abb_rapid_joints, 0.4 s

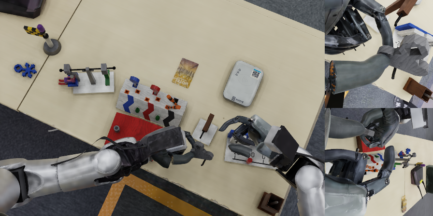R joints -49 -20 60 -68 -34 35 -16, 384 -43 275, -81 58 -11, 52 78 35, 33, tips -52 145 34, -14 183 84, -19 121 31, -40 123 35, -59 115 34. L joints -18 16 -55 -98 31 21 19, 347 17 173, -7 -98 -18, -92 -1 40, 9, tips 45 -121 80, 40 -140 115, 16 -111 61, -1 -116 67, -23 -112 66. Camera 140 -5 1228, 25 13 -96, 47 -88 0
T_ROB_R: MoveAbsJ [-49.4,-20.0,60.0,-68.1,-33.5,35.2,-16.3], vmax, fine, tool0;
T_ROB_R: g_MoveTo 33.3;
T_ROB_R: Set_thumb [-52.3,145.0,33.7];
T_ROB_R: Set_index [-14.4,183.5,84.0];
T_ROB_R: Set_middle [-19.3,120.6,30.7];
T_ROB_R: Set_ring [-39.8,123.4,35.3];
T_ROB_R: Set_little [-58.9,115.4,34.4];
T_ROB_L: MoveAbsJ [-17.7,15.8,-55.1,-97.6,30.7,21.4,19.4], vmax, fine, tool0;
T_ROB_L: g_MoveTo 8.6;
T_ROB_L: Set_thumb [44.9,-121.2,79.7];
T_ROB_L: Set_index [39.7,-140.0,115.3];
T_ROB_L: Set_middle [16.2,-110.9,60.9];
T_ROB_L: Set_ring [-1.3,-115.7,67.3];
T_ROB_L: Set_little [-22.6,-112.4,66.1];

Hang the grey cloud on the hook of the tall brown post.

T_ROB_R: g_MoveTo 36.3;
T_ROB_R: Set_thumb [-51.5,145.6,33.6];
T_ROB_R: Set_index [-14.3,183.3,84.0];
T_ROB_R: Set_ring [-39.8,123.4,35.2];
T_ROB_L: MoveAbsJ [-20.7,16.3,-58.3,-94.0,17.3,22.9,21.6], vmax, fine, tool0;
T_ROB_L: g_MoveTo 0.0;
T_ROB_L: Set_thumb [44.9,-121.2,79.9];
